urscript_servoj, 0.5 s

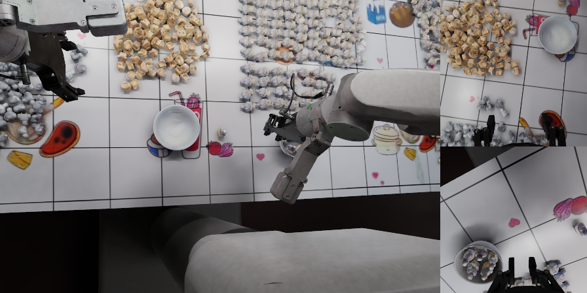R joints 83 41 -118 -120 -14 17 62, 255 -128 57, 0 0 -100, 41 91 0, 21. L joints -56 81 70 -111 -28 29 -59, 339 264 137, 8 -42 -90, -98 -19 0, 69. Camera 149 199 707, 11 -30 -95, -2 -95 30
servoj([1.4455, 0.7105, -2.0521, -2.0859, -0.2413, 0.3029, 1.0873]) # right
rq_move(179) # right
servoj([-0.9718, 1.4210, 1.2255, -1.9366, -0.4830, 0.5145, -1.0376]) # left
rq_move(4) # left

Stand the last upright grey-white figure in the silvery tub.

servoj([1.4562, 0.3371, -2.0183, -1.9046, -0.1996, 0.2047, 1.1192]) # right
rq_move(176) # right
rq_move(1) # left
